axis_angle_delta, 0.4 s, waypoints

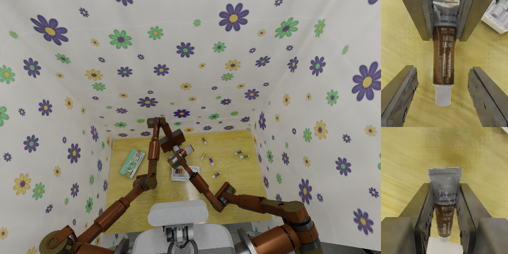R 463 15 77, 26 11 -96, -47 88 -3, 12. L 498 33 74, -31 -19 -93, -46 89 -3, 31. Camera 75 -36 1255, 45 -3 -89, -8 -100 -1

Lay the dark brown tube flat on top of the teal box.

right position: 0.0 0.0 0.0; rotation: -0.53 -0.58 -0.61 0.5; gripper: 0.6
left rotation: -0.13 0.00 0.99 0.3; gripper: 0.5
